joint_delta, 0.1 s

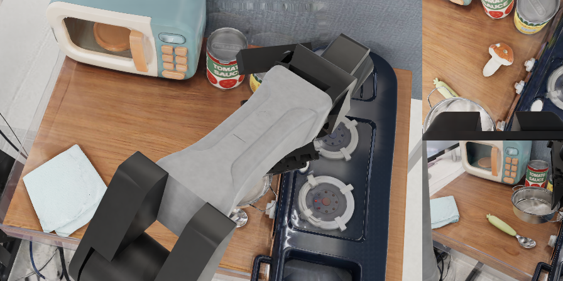R joints -29 101 79 -62 -19 -48, 291 -130 101, 25 24 -94, 37 -92 -13, 7. Camera -26 -103 822, 44 7 -90, 17 -99 0

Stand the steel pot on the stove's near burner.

R444546558471487469493
